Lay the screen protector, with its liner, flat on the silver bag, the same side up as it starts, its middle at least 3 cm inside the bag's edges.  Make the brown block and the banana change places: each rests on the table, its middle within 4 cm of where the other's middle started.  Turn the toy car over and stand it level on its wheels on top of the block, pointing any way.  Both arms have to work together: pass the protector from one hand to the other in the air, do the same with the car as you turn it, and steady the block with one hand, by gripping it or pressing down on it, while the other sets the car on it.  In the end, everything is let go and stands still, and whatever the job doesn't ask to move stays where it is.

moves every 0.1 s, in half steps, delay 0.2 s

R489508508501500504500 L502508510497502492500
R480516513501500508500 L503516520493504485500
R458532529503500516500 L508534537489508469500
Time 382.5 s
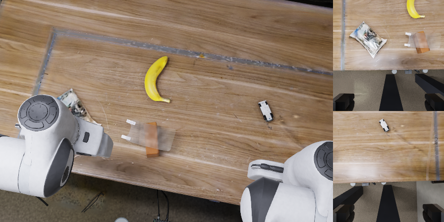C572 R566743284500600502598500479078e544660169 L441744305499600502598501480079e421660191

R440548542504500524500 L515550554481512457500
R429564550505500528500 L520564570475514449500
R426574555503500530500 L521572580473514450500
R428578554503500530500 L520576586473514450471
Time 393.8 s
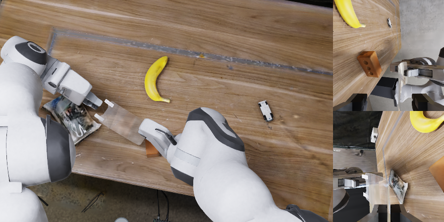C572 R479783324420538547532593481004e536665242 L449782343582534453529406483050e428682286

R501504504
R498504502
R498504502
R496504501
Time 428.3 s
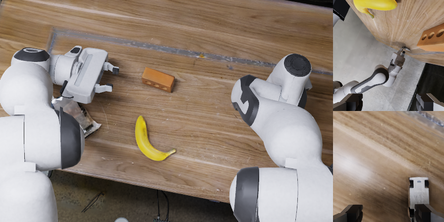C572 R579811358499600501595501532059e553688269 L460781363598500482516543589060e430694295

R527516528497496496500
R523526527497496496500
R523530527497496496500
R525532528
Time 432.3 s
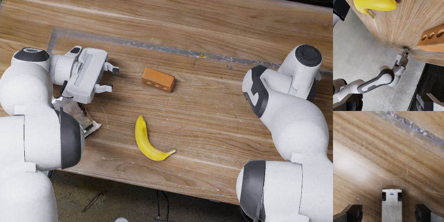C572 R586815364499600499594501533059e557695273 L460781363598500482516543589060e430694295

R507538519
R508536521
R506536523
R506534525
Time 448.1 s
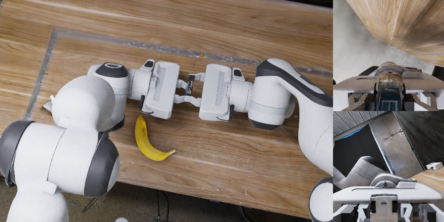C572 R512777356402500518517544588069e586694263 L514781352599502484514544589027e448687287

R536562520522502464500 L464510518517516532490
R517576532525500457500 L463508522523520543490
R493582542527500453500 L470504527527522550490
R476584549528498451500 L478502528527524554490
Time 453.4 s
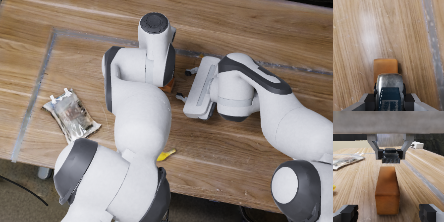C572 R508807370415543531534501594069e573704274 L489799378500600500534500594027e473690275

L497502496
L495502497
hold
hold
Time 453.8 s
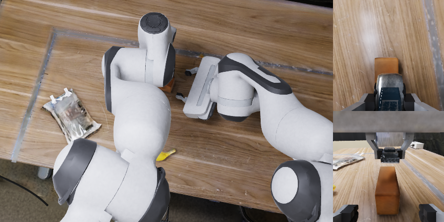C572 R508807370415543531534501594069e573704274 L489799377500600499534501594027e473690275

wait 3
R488504504
R479510506
R463518510 L500506500
R454526514500500502500 L502512498
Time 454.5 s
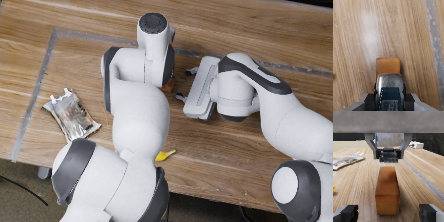C572 R508807370415543531534501594069e572704274 L488799377500600499534501594027e472690275

R456528517 L502512498
R459532523 L500518498
R466532528 L500522498
R472530529 L498524500
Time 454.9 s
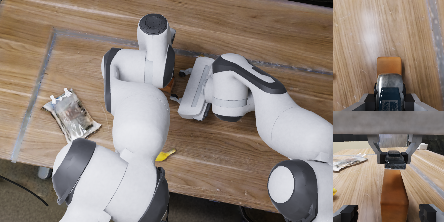C572 R502807369414542528532501595069e571705275 L489800376500600499534501594027e472690275

R474528529 L498524502
R476526528 L499524504
R478524526 L499522506
R480524526 L499522508
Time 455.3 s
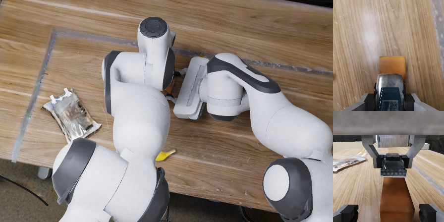C572 R499809371414542528532501595069e569708277 L489802375501600498534501594027e472690275

R482524523 L500520510
R486522523 L500520510
R487520520 L500518510
R491518520 L498518511
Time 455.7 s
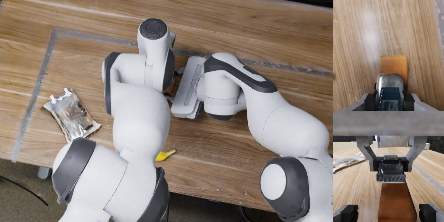C572 R498810371414542528532501595069e568709277 L489803375501600498534501594027e472690275

R491518520 L498518512
R491518520 L498516512
R491518520 L500516510
R490516516502504498460 L502514510
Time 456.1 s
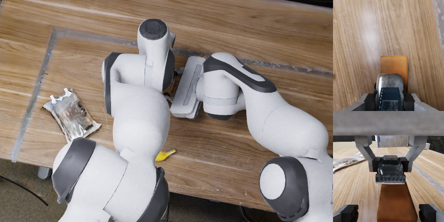C572 R497810372414542529532501595069e568710278 L488803375501600499534501594027e472690276

R492512511502502500460 L504510510
R497506507502502500460 L506504509
R501502504500502500462 L508498509
R504502499500500500462 L507496507
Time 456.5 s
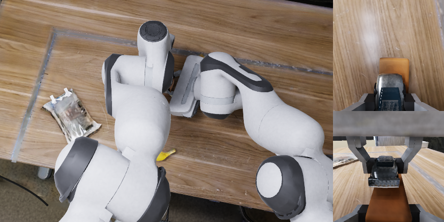C572 R496812374414542530533501594039e567712278 L488805375499600499535501594027e473691276

R504502497500500500462 L503496506
R504506497
R504510497
R504510497 L496500499
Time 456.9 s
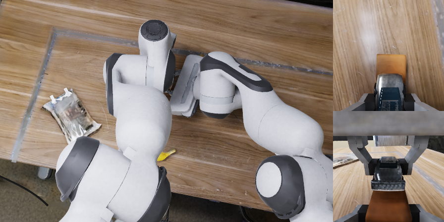C572 R496812374414542530534501594039e567712279 L489805376500600500535500594027e473692276

R504510497 L498500498
R504510497
R504510497
R504510497
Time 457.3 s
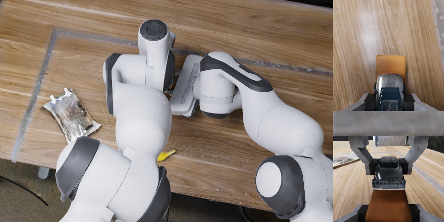C572 R496812374414542530534501594039e567712279 L488805376500600500534500594027e473692277

R504510497
R504510497
R504510497
R504510497 L500500502
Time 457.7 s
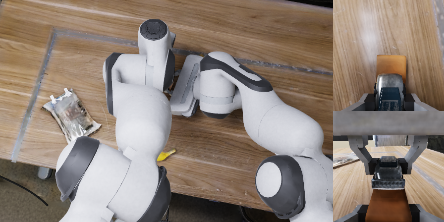C572 R496812374414542530534501594039e567712279 L489805377500600499534501594027e473692277

R504510497 L503500506
R504510497 L501500506
R504510497 L501500506
R504510497
R504510497
R504510497
R504510497
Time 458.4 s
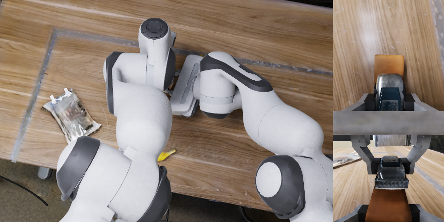C572 R496812374414542530534501594039e567712279 L489805377500600499535500594027e473693277

R504510497
R504510497
R504510497 L500504500500498500490
R504510497 L500508502
R504510497 L502510502
R504510497 L502512502
R504510497 L505512503
R504510497 L505512503
R504510497 L505512503
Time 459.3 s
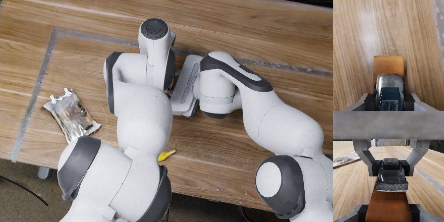C572 R496812374414542530534501594039e567712279 L488806377500600499534501594027e474694277

R504510497 L504512501
R504510497 L504512501
R504510497 L504512501
R504510497 L504512501
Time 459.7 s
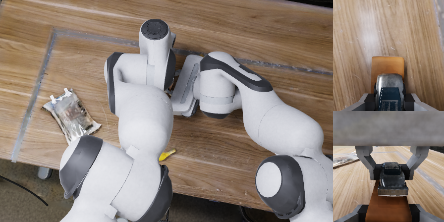C572 R496812374414542530534501594039e567712279 L488808377499600499534501594027e474695278

R504510497 L506514501
R504510497 L506514501
R504510497 L506514501
R504510497 L506516501
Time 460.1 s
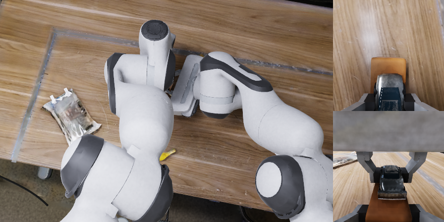C572 R496812374414542531534501594039e567712279 L488809377499600498534502594027e474695278

R504510497 L506518501
R504510497 L506522501
R500500500 L500500500500500500490
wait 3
L502500500500500500534
L502500500500500500534
L502500500500500500532
L502500498500500500511
hold
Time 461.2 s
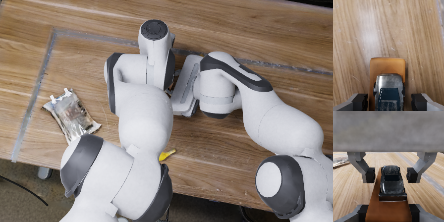C572 R496812374414542531534501594039e567712279 L488809378500600498534502594061e474696279

hold
hold
hold
hold
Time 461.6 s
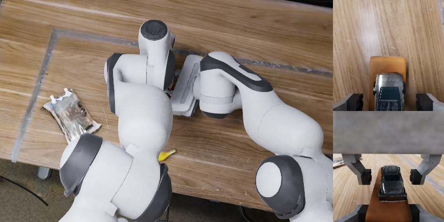C572 R496812374414542531534501594039e567712279 L488809377500600498534502594059e474696279

L498488500
L500478500
R500500498500500500540 L496448501
R500500498500500500540 L494420499
